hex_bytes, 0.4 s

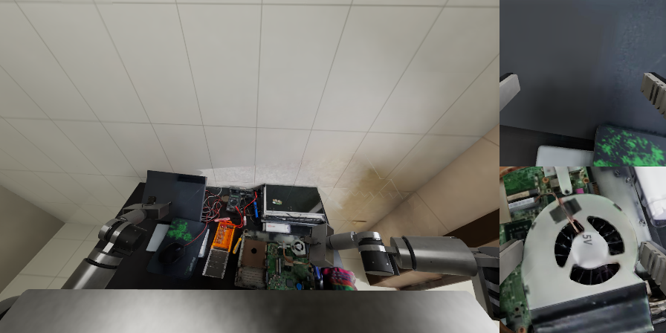R 233 749 255, -50 85 19, 37 1 93, 71. L -425 677 429, -1 67 74, 100 1 1, 78. Base. Camera 841, 1 70 72, 100 -1 0

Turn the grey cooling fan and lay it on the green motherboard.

7F67C581681F8037B29C980080080080080080001A800800800
